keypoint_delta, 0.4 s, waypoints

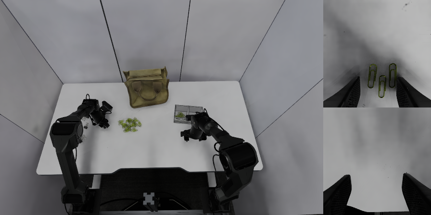R 164 941 368, 0 100 0, 100 0 1, 60. L -348 1018 492, 0 100 0, 77 0 -64, 41. Camera 1030, 0 86 51, 100 0 0

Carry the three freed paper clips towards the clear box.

R500500500496500500505500500 L500501499494500503506500493
